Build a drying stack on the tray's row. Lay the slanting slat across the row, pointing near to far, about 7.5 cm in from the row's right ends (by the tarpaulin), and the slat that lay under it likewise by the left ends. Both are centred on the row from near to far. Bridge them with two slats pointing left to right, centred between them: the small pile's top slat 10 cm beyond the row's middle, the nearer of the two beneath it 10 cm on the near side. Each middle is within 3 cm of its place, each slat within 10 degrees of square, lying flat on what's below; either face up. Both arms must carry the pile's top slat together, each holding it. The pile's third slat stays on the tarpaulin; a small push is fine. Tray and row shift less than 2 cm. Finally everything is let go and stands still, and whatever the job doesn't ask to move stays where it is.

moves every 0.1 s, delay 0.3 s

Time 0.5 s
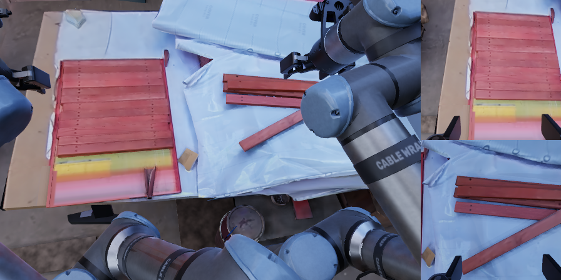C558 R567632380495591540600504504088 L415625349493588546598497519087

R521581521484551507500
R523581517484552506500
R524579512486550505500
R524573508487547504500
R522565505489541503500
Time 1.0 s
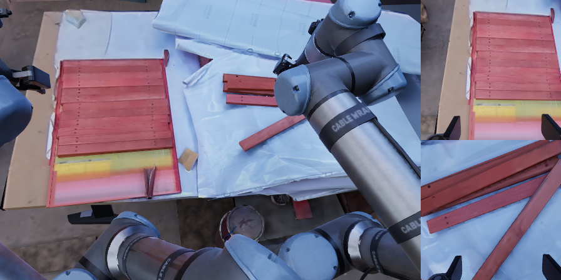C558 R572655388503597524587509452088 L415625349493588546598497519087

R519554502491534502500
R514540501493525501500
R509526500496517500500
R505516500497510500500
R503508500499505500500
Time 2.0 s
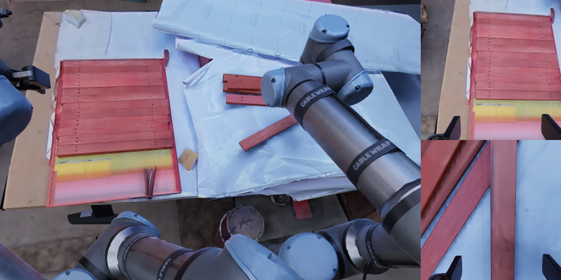C558 R580679390508599507552502414088 L415625349493588546598497519087

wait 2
R500506499500500500468
R501512499500500500468
R501517499500500500468
R502521499
R502523499500500500476
R502524499500500500491
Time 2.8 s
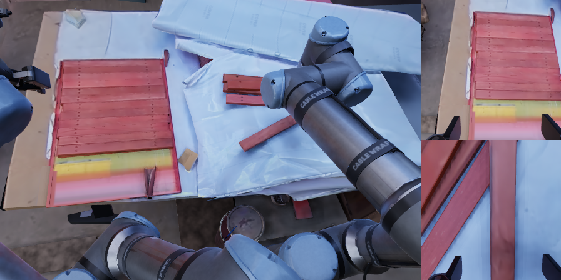C558 R580680390508599507551502414084 L415625349493588546598497519087

R502522499
R502519499
R501516499
R501513499
R500511500
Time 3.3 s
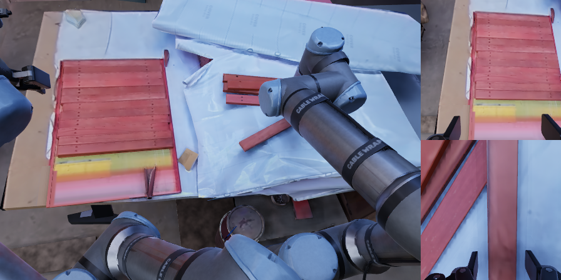C558 R581687389508599507551502414056 L415625349493588546598497519087

R500507500500500500460
R500505500500500500460
R500502500500500500460
hold
R500501500500500500460
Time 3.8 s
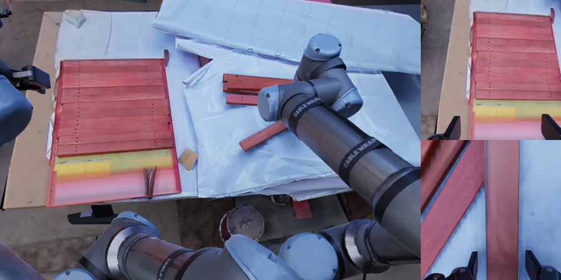C558 R581691389508599507551502414056 L415625349493588546598497519087

R500500500500500500465
R500500500500500500465
R500500500500500500465
hold
hold
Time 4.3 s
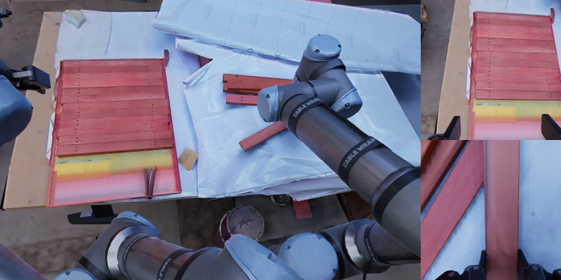C558 R581691389508599507551502414035 L415625349493588546598497519087

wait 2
R500494500
R500488500
R500482500
R500477501
R500474501
R500473501
R500473501
R500478501
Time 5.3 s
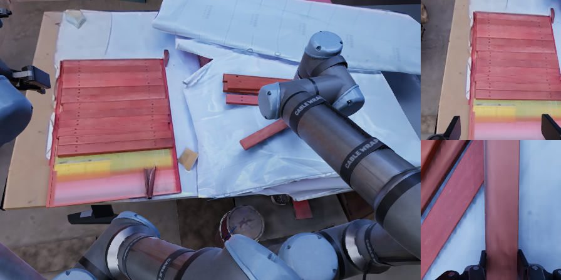C558 R581687389508599506551501414035 L415625349493588546598497519087

R500484501
R500489501
R499493501
R499495501
R499497501
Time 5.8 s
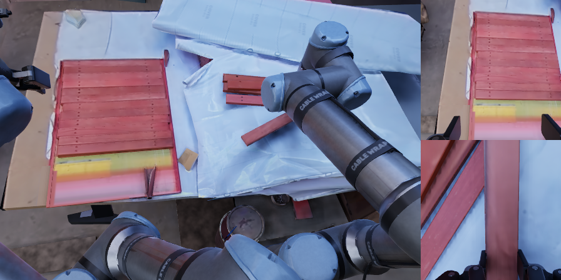C558 R581682389508599506551501414035 L415625349493588546598497519087

hold
hold
hold
hold
hold
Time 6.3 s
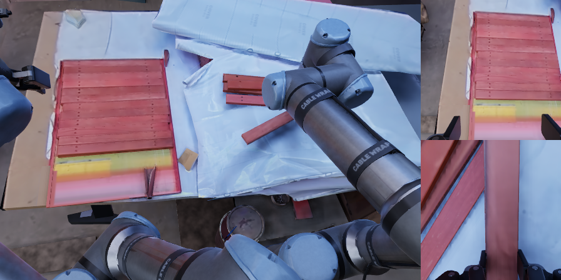C558 R581680389508599507551502414035 L415625349493588546598497519087

R496500505500498500490
R483497517499493500490
R461493535498485501490
R434489555498476501490
R404487572497467502490
R418490560498472502490
R395492568497467502490
R372497571497461502490
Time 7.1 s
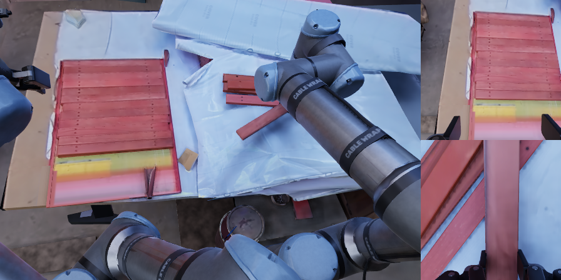C558 R570678399506600507562501422035 L415625349493588546598497519087

R393499556497468502490
R368505558497462502490
R401506540498472501490
R376511540498466502490
R354518537497462502490
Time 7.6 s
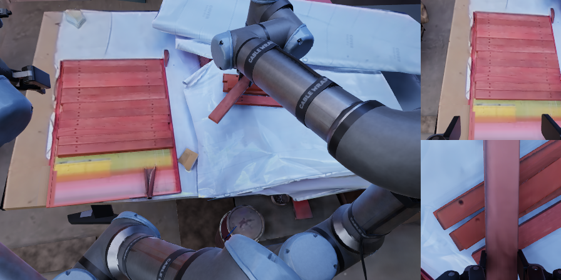C558 R537676418502600506586501449035 L415625349493588546598497519087

R379516528498468502490
R364523522498465502490
R401519513498475501490
R391523507498472501490
R389526502498472501490
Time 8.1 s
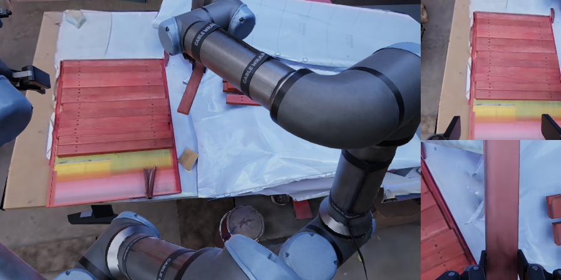C558 R503679429498600504598503478035 L415625349493588546598497519087

R392527498498472502490
R410524495498477501490
R439518495499484501490
R464512496499491500490
R482507498500495500490
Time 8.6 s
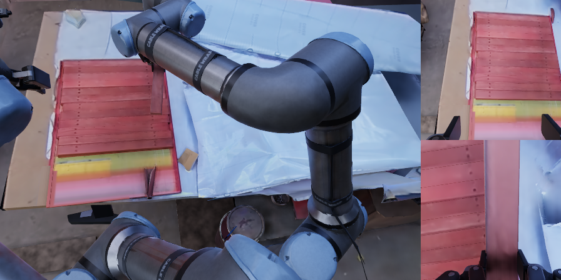C558 R467686431496600501599504510035 L415625349493588546598497519087

R492504499
R496503500
R498502500
hold
hold
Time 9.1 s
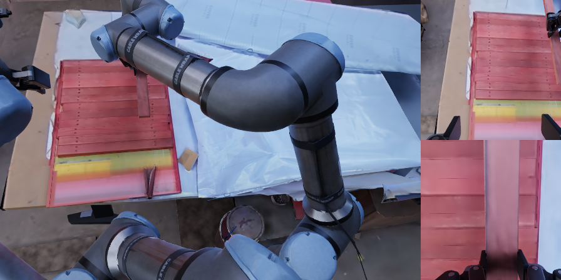C558 R458689430495600500598505518035 L415625349493588546598497519087

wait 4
R501506500
R501512500
R501518500
R501523500
R501525500
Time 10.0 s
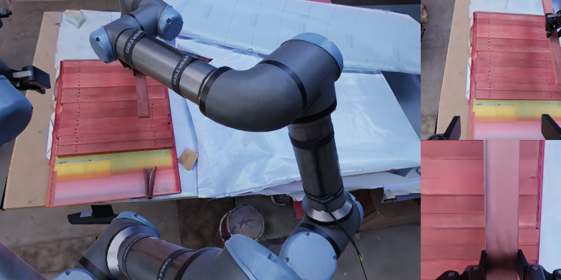C558 R457689430495600500598505518035 L415625349493588546598497519087

R501525500
R501524500
R501524500
R501525500
R502525500
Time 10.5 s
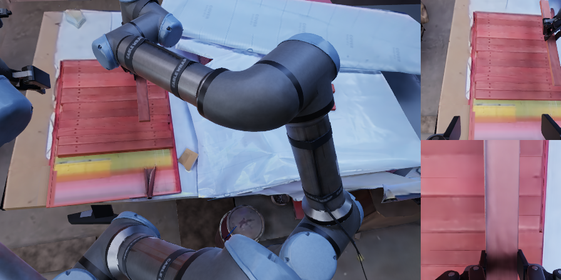C558 R457696430495600500598505518035 L415625349493588546598497519087

R502526500
R502526499
R502526500
R501524500
R501524500
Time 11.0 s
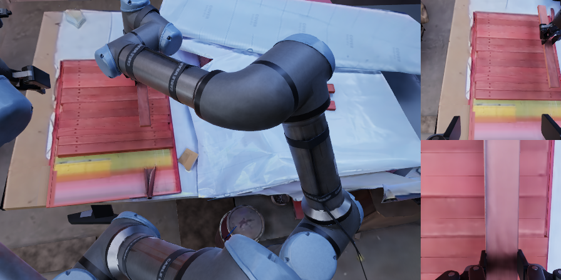C558 R457702430495600500598505518035 L415625349493588546598497519087

R501525500
R502525500
R502526499
R502526499
R502527500
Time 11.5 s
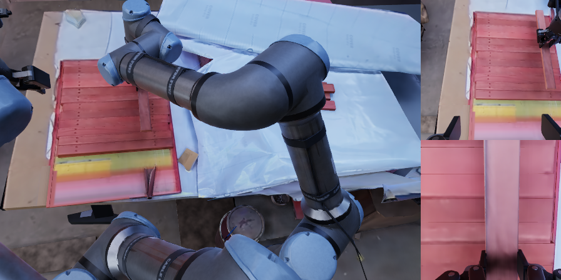C558 R457710430495600500598505518035 L415625349493588546598497519087

R502525500
R501521500
R501518500
R501514500
R501511499
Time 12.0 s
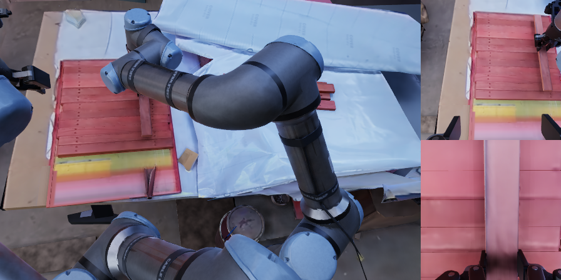C558 R457716430495600500598505518035 L415625349493588546598497519087

R502508499499500500521
R502506499499500500521
R502505499499500500521
R501503500499500500521
R501497500500500500521
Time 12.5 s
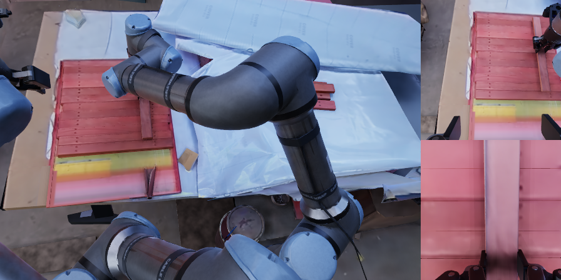C558 R457720430495600500598505518035 L415625349493588546598497519087

R501490500500500500507
R501484500
R501478500
R500474500
R500473500
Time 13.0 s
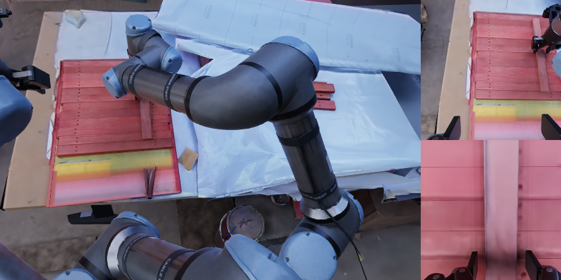C558 R457720430495600499598505518056 L415625349493588546598497519087

R500475500
R500475500
R500475500
R500474500
R500473500
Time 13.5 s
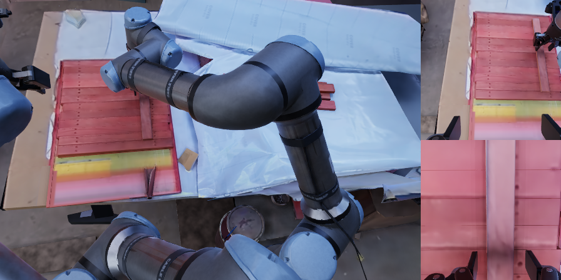C558 R457714430495600500598505518056 L415625349493588546598497519087

R500473501
R500473501
R500476500
R501482500
R501487500
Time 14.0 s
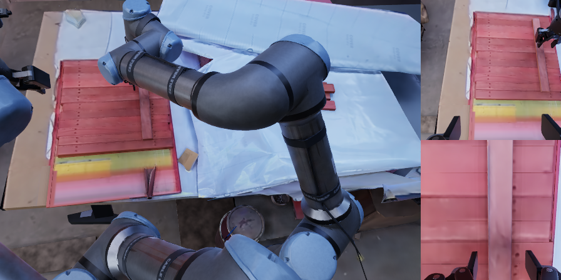C558 R457707430495600500598505518056 L415625349493588546598497519087

R501492500
R500494500
R500496500
R500496500
R500497500
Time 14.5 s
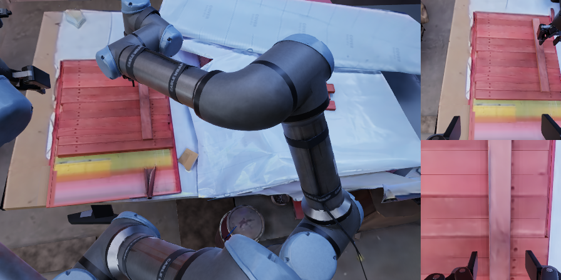C558 R457703430495600500598505518056 L415625349493588546598497519087

R500498500
hold
hold
hold
hold
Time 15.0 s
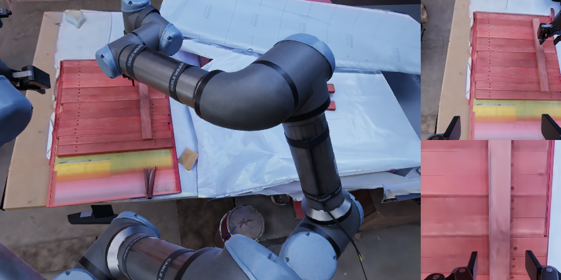C558 R457702430495600500598505518056 L415625349493588546598497519087

R502500501
R507499502500498500500
R515497504500496499500
R525494505500493499500
R536492506501490499500
R547489508501487499500
R557486508501484499500
R566484509501481498500
R574482507502478498500
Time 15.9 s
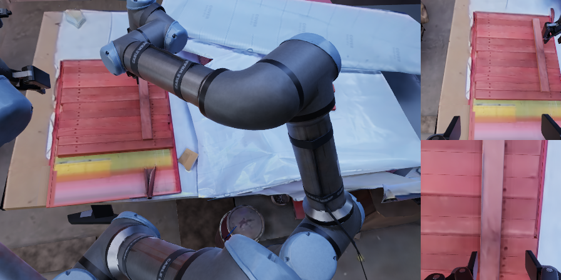C558 R464700431496600500597504524056 L415625349493588546598497519087

R582481505502476498500
R588480503502474498500
R593480500501472498500
R597480496501471497500
R600481492501470497500
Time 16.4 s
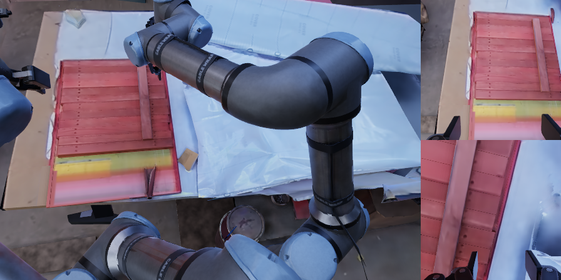C558 R485694434497600501589502545056 L415625349493588546598497519087

R602482487501469497500
R602483483500469497500
R602484479500468497500
R600485475500469497500
R598487471500469497500
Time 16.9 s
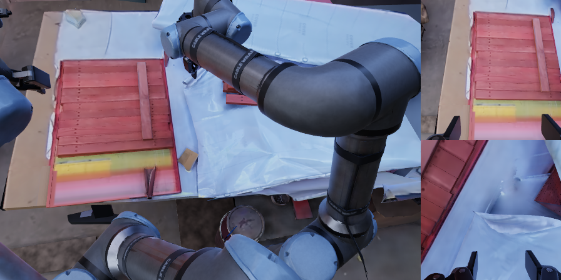C558 R511688433499600502574500568056 L415625349493588546598497519087

R594489468499469497500
R589491465499470497500
R584492464499471497500
R578494463499473497500
R571495463499475497500
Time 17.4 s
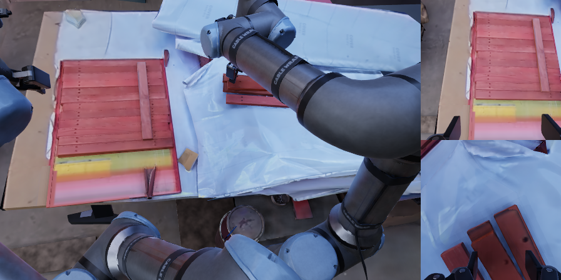C558 R543683426501600502545498589056 L415625349493588546598497519087

R564497464498477497500
R556498466498479498500
R548499469498482498500
R540500473498485499500
R532500478499488499500
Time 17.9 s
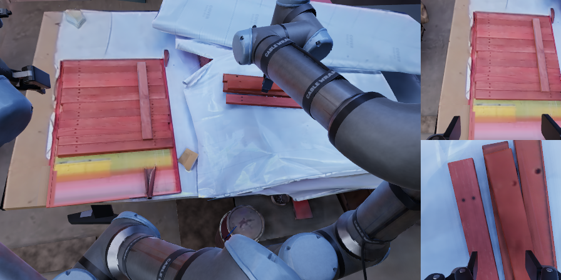C558 R563681416503600502522497597056 L415625349493588546598497519087

R523501484499491499500
R515501489499494499500
R509502493499497499500
R505502496
R502502497
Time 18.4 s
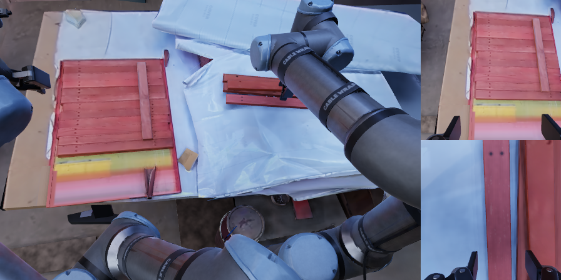C558 R575680409504600501506499600056 L415625349493588546598497519087

R501502498
R501502499
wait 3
R500507499
R499512499
R498518499
R498521499
R497523500
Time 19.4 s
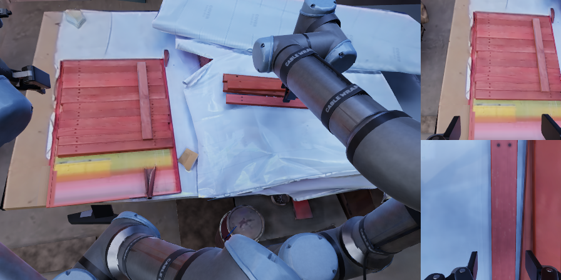C558 R576681408505600500505499600056 L415625349493588546598497519087

R497524500
R497523500
R497519500
R498515500
R498511500
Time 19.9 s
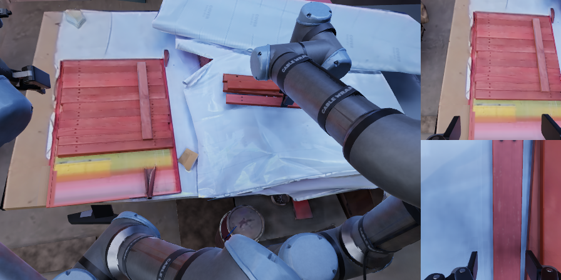C558 R576687408505600500505499600056 L415625349493588546598497519087

R499508500
R499506501
R499504501
R499504499
R498504497
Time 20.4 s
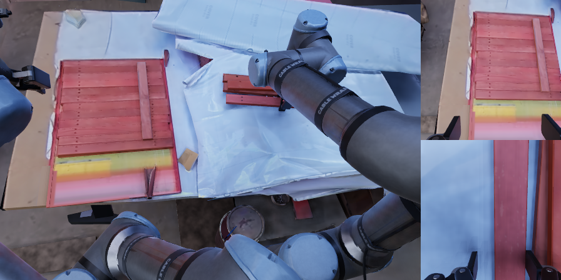C558 R576692407505600500505499600056 L415625349493588546598497519087

R498503497501500501460
R498502498501500501460
R498500499501500501460
R498499500
R499499500500500500460
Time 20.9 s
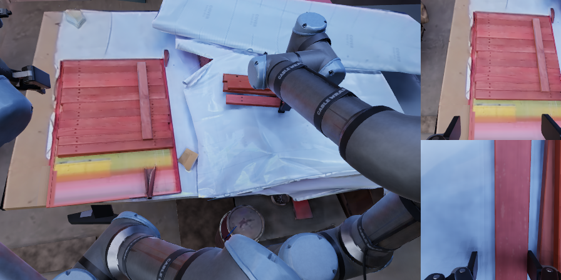C558 R576693407505600500505499600056 L415625349493588546598497519087

R499498500500500500465
R499499500500500500465
R499499500500500500465
hold
hold
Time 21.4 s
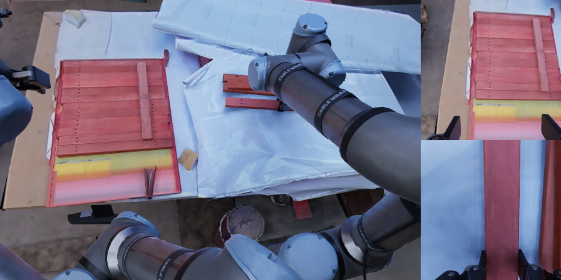C558 R576693406505600501505499600036 L415625349493588546598497519087

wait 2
R500493501
R501487501
R501482501
R501479500
R501478500
R501477500
R501477500
R501476500
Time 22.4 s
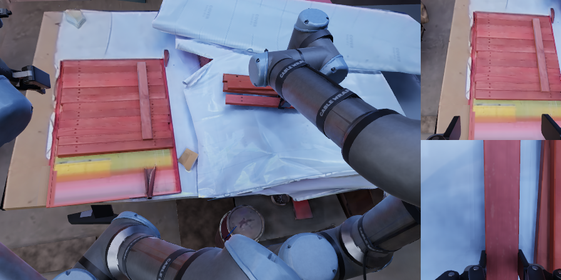C558 R575689407505600501505499600036 L415625349493588546598497519087

R501476500
R501476500
R501482500
R501488500
R501494500
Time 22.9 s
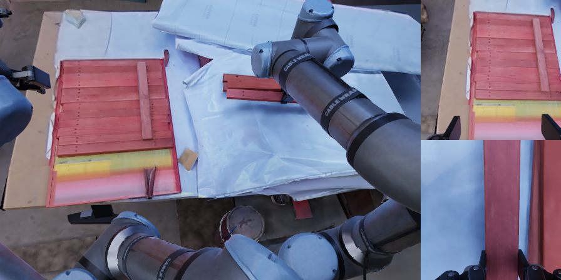C558 R575682407505600501505499600036 L415625349493588546598497519087

R501497500
hold
hold
hold
hold
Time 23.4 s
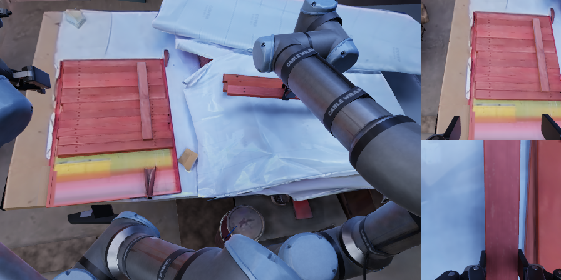C558 R575678407505600501505499600036 L415625349493588546598497519087

hold
R498501501
R494501504500502500490
R487500510500504500490
R478499517500506500490
R468498525501509501490
R459498532501511501490
R448498538501514501490
R438499543501516501490
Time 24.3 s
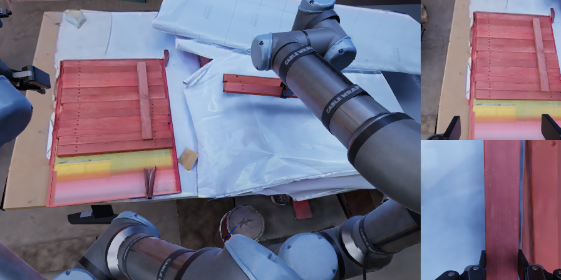C558 R573678409504600501508499600036 L415625349493588546598497519087

R427500546501518502490
R417501548501520502490
R408503549501522502490
R398506548501524502490
R390509546501525502490
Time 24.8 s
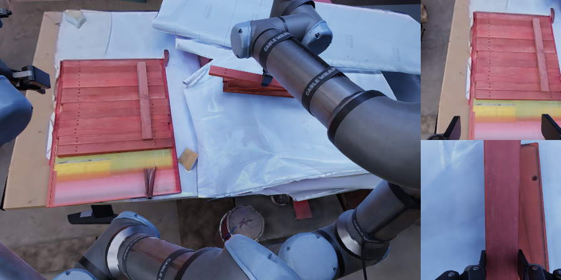C558 R555677421503600502525497597036 L415625349493588546598497519087

R382512543500526503490
R375515538500527503490
R402513527500521502490
R398515522500521502490
R393518517499522502490
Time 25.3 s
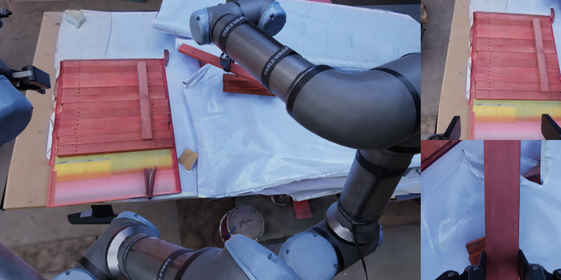C558 R527679434502600503546497589036 L415625349493588546598497519087

R380522514499525502490
R370526508499527503490
R397522504499521502490
R395524498499521502490
R393527493499521502490
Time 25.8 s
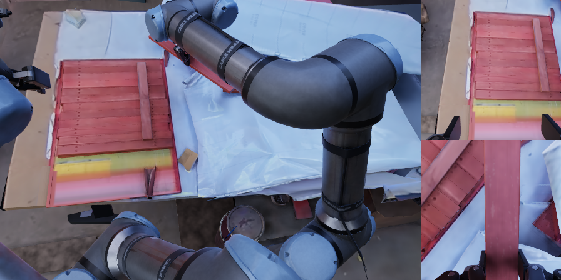C558 R491684442500600502568499573036 L415625349493588546598497519087

R385530487499523502490
R379534481498524502490
R379536474498525502490
R383537469498524502490
R390537465498523502490
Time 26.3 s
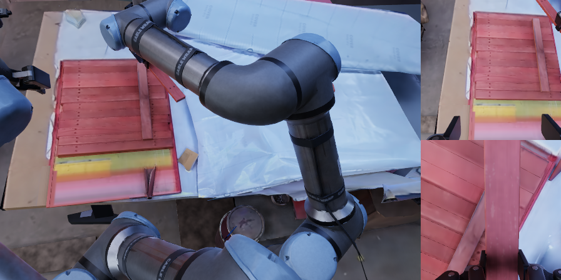C558 R458691441498600502583501556036 L415625349493588546598497519087

R398536463498522501490
R408534463498520501490
R418531463498518501490
R430528465498515501490
R442525469498513501490
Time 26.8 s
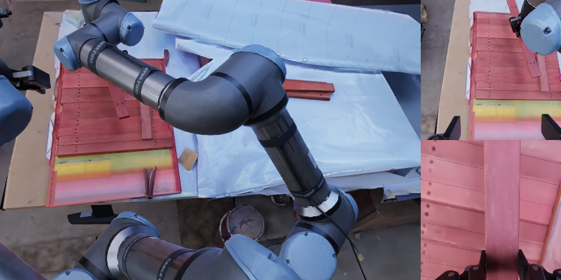C558 R425702431496600501594503534036 L415625349493588546598497519087

R454520474498510500490
R467516480499507500490
R479511487499505500490
R488507492
R493505495
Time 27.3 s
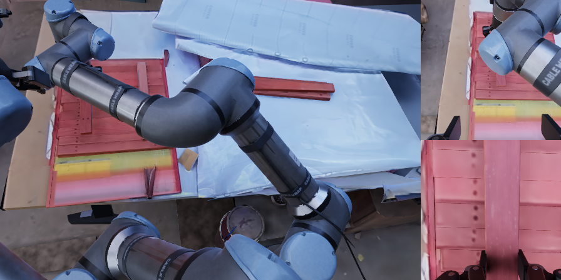C558 R408708423495600500598505521036 L415625349493588546598497519087

R496503497
R497503497
R498502498
R499502498
hold
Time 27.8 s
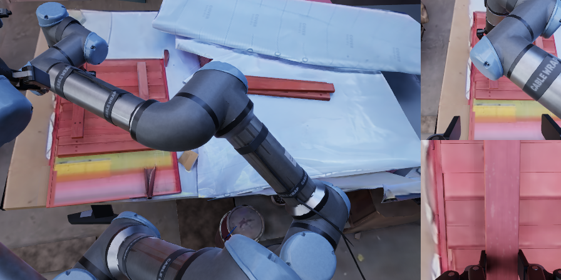C558 R404710421495600500598505517036 L415625349493588546598497519087

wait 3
R501506501
R501512501
R501517501
R501522501
R501519501
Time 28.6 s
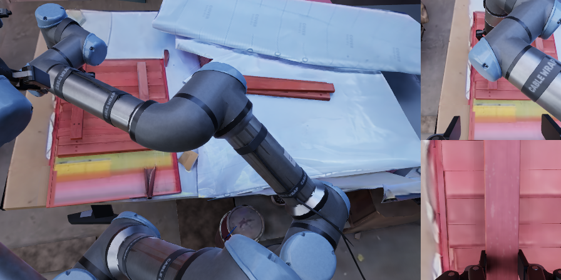C558 R403711420495600500598505517036 L415625349493588546598497519087

R501516501
R501514501
R501511501
R501510501
R501507501500500500520
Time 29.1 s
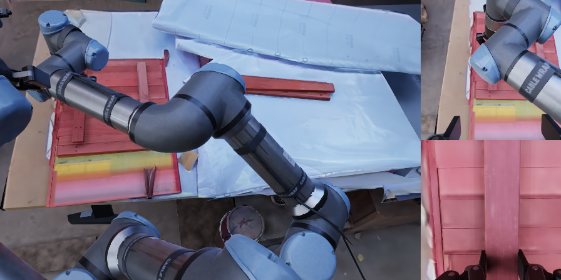C558 R403716420495600500598505517036 L415625349493588546598497519087

R500506501500500500520
R500504501500500500520
R500502501500500500520
R501495501500500500520
R501489501500500500507
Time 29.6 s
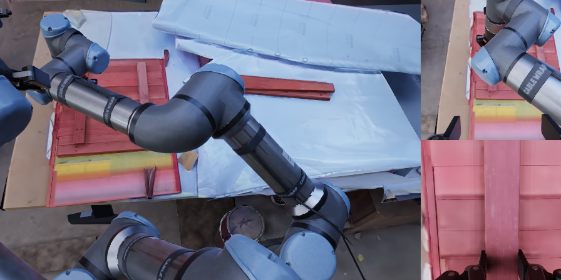C558 R404719420495600500598505517036 L415625349493588546598497519087

R501483501
R500477501
R500476501
R500474501
R500474501
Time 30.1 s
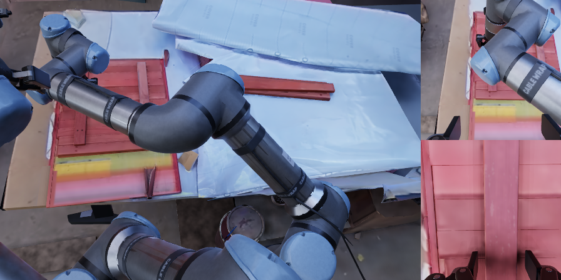C558 R404718420496600499598504518056 L415625349493588546598497519087

R500472501
R499471501
R499474501
R499480501
R500486501
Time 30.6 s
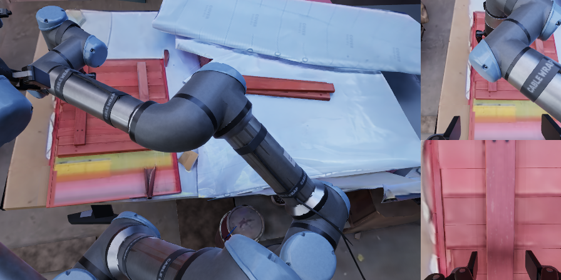C558 R404712420496600499598504518056 L415625349493588546598497519087

R500490501
R500493501
R500494501
R500494501
R500495501
